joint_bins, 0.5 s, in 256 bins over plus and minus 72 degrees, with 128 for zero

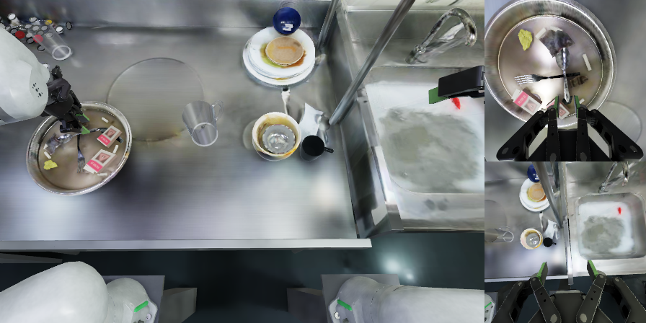R joints -3 -63 -8 -161 -4 125 -5, 343 -362 379, 47 1 -89, -2 -100 -2, 88. L joints 30 18 -8 -134 6 156 -84, 509 498 55, 8 4 -100, 98 19 9, 35. Camera 74 3 699, 43 -1 -90, -1 -100 0

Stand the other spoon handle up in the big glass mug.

128 128 128 128 128 128 128 255 127 132 129 129 129 130 128 103
